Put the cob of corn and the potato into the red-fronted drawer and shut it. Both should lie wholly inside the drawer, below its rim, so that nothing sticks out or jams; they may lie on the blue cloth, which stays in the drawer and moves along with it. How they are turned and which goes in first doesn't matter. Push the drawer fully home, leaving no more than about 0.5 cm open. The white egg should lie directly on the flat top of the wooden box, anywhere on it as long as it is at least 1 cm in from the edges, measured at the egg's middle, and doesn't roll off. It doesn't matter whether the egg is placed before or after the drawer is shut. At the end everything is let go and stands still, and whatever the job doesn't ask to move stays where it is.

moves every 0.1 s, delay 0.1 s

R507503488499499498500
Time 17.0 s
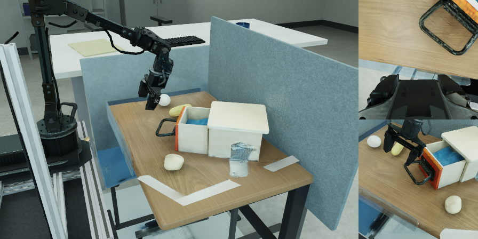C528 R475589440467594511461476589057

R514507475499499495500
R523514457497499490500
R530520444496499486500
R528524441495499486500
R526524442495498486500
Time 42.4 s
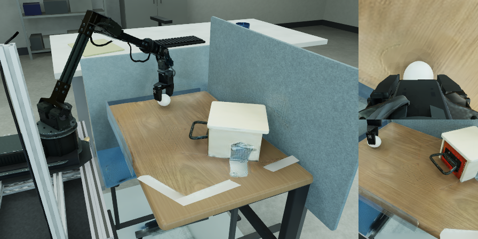C528 R485611495500600498561502579055

R499510500
R500505499
hold
hold
R500501500501500499476
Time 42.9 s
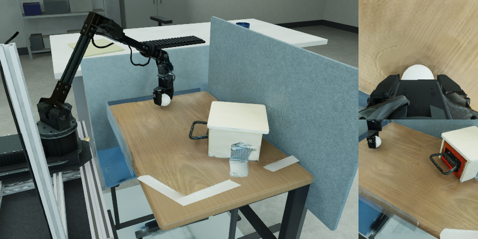C528 R485614495499600498561502579055

R500501500500500499476
R499501500500500500486
R500500500500500500488
R501499500500500500488
R500500500500500500488
R503489497500501500490
R506478494500502499490
R518468479500507498490
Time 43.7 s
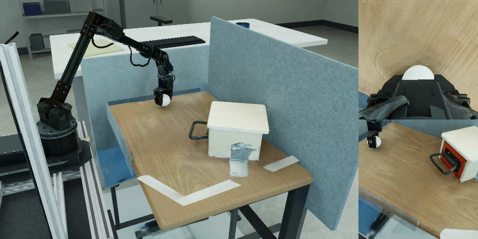C528 R485615495499600498561502579043

R529461465501512498490
R539460453502516497490
R542464447502518497490
R542468447501519497490
R541470446501520497490
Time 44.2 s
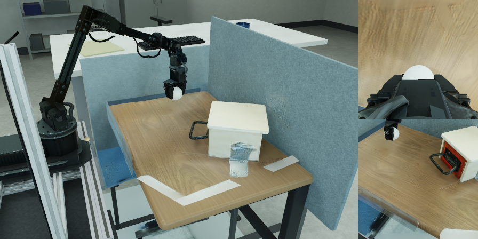C528 R499600476499600498578502562043

R541471445501520496490
R543470444502521495490
R543471443502520495490
R542475442501519496490
R538482445501516497490
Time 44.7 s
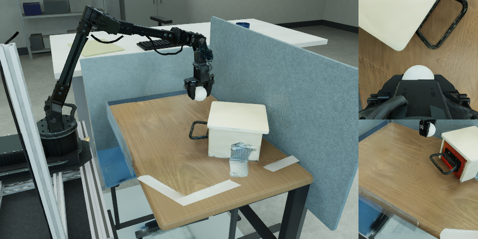C528 R516590454502600501593497537043

R535486449501514497490
R526497458500511500490
R521502467500508500490
R511507480500504500490
R505510489
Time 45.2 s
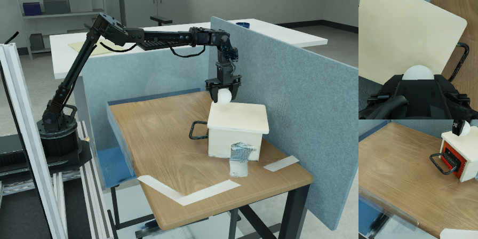C528 R530586435506600501598494519043

R502510494
R502510495
R501507494
R500503495
R501501495
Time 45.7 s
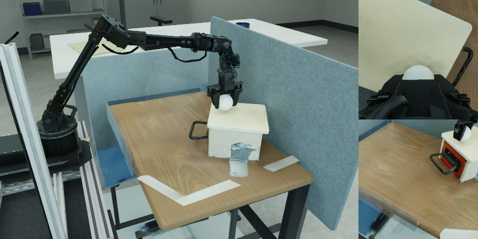C528 R530589434506600501598494518043

R502500495
R501500494
R502500495
R502500496
R501500497
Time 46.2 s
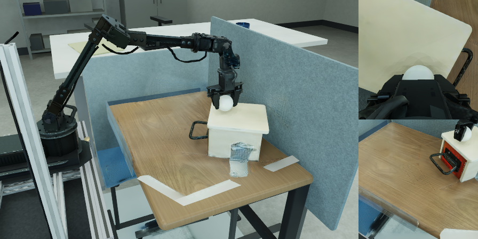C528 R530589434506600501598494518043

hold
hold
hold
hold
R500499500500500500514
R500499500500500500513
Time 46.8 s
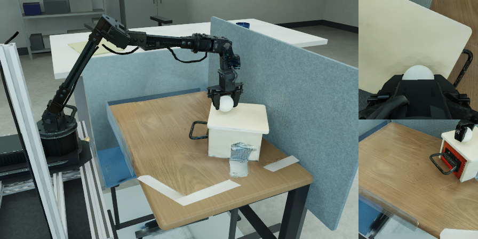C528 R530590433506600501598494518045

R500499501500500500510
hold
hold
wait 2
R499489499
R499478500
